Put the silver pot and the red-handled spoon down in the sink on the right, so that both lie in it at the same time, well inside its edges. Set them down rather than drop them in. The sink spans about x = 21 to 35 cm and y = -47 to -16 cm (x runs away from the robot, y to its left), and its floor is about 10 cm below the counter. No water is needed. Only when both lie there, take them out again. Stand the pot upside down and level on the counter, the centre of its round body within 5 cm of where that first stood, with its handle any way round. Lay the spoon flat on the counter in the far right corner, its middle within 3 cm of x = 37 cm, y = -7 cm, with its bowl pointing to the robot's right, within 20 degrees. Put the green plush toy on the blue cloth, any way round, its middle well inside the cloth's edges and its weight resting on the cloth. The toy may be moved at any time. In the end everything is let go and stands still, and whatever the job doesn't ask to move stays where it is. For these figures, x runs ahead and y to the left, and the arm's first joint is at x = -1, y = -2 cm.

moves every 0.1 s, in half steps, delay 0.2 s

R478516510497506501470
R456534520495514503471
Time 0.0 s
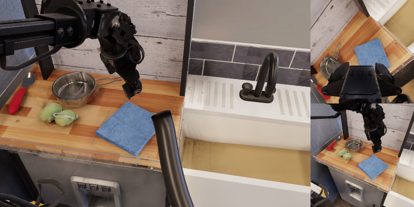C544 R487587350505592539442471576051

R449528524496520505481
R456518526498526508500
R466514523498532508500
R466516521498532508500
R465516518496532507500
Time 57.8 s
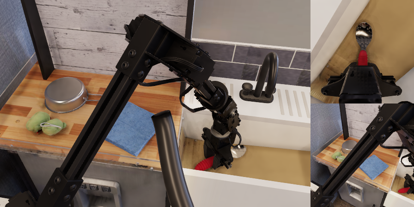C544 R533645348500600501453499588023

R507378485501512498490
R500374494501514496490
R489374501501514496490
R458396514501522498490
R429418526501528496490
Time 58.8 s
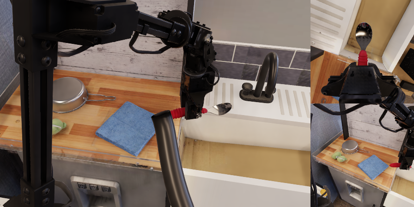C544 R516609352500600499480501598023

R443494526503518499490
R434494530503520499490
R449494524502508501490
R455498530499510502490
R453502542497520501490
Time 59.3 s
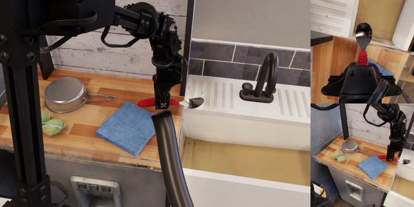C544 R501608359500600500492500600023

R448504551497520501490
R457504537497510501490
R470516537497510501490
R480522544497514501490
R482526543497514501490
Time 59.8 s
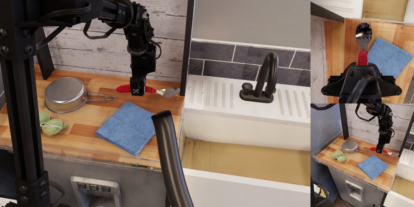C544 R492608368501600502507498600023

R483522533497510501490
R492524518
R504522508
R510522503
R510518503
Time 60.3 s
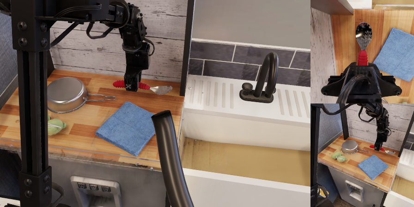C544 R489613375501600501515499599023

R511514504502502501490
R510514503
R510514503
R510514503502502501490
R510508503
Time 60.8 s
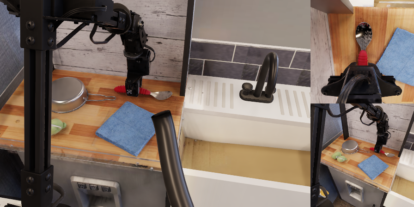C544 R489618376500600500515500599023

R508504501
R506500500
R506500500
R506500500
R506500500
R506500500
R506500500
R506500500
hold
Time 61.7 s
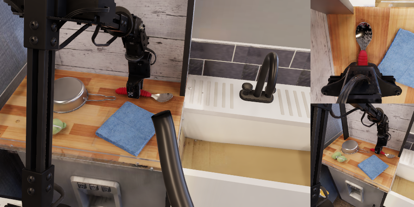C544 R490619377500600501516499599023

hold
hold
R502500501500500500514
R502500501500500500509
R500498500500500500506
hold
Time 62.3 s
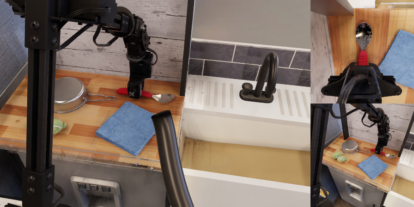C544 R491619377500600501516499599031

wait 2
R499468497
R497434497
R472442481
R452454472
R442472463500500500500
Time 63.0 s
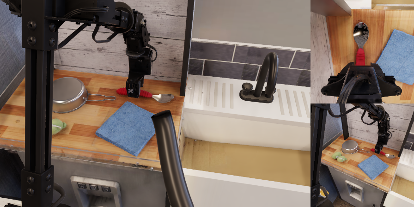C544 R490612376500600501516499599031

R434482464
R429482465
R437484467503498499500
R437484466
R434484462
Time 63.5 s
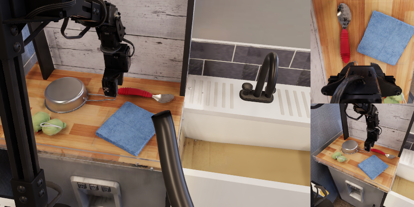C544 R478609367500600499517501599031

R436486463
R436484463
R433484460
R438486464
R441488467
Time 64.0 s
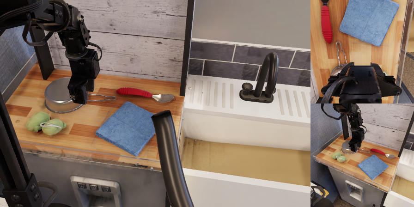C544 R463606358500600500518500598031

R448490467
R453492470
R460492475
R476494484
R487506488
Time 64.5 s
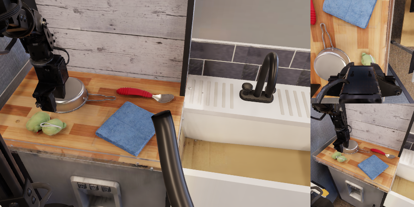C544 R451604352500600500517500599031

R491514489498502499500
R491516489
R490516491
R493516489
R493516489
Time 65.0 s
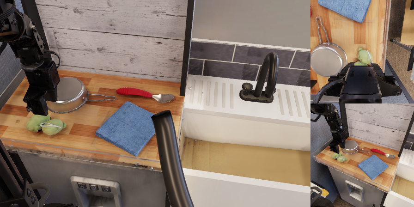C544 R449605351500600502516498599031

R493518489494500498500
R494514492
R496510492
R498504493
R497504495
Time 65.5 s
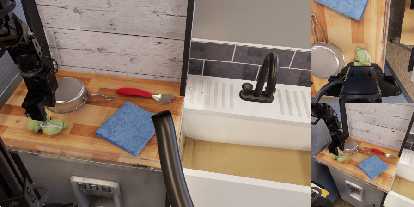C544 R448607350500600501516499599031

R497504495
R497504495
R497504495
R497504495
R497504495
R497504495
R499502496
R499502496
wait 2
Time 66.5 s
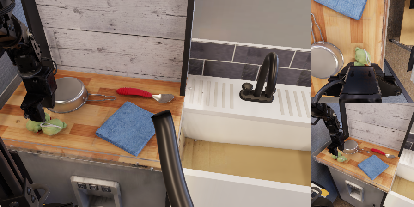C544 R448608349500600500516500599031

hold
hold
R500500500500500500520
R502500501503500499520
R500500500502500501513
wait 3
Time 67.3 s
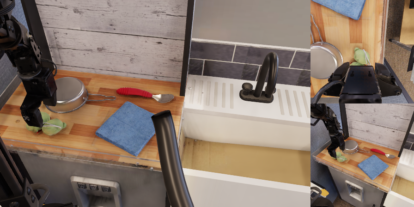C544 R447608349500600500517500599050

hold
R501514503
R502528501
R503534499
R503524499
R503518499
R501518498
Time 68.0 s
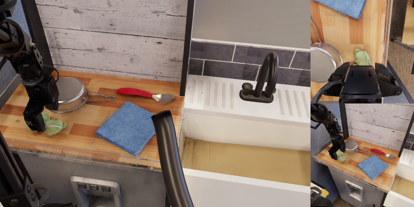C544 R448612350500600501517499599050

R501520498
R501518498
R501518498
R501518498
R501514498
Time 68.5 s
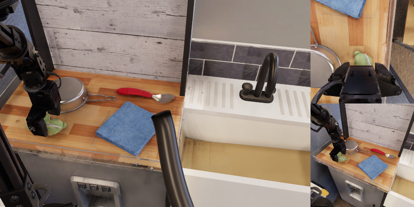C544 R448616350500600502517498598050

R501508498
R501504498
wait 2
R501502498498498499494
R501502498498498499494
R500502500500498500488
